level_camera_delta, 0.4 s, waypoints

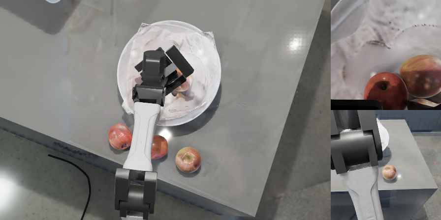R -35 1211 417, 20 76 62, 63 38 -67, 72. Camera 1301, 0 97 24, 100 0 0

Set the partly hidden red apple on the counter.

R495442493502493495482
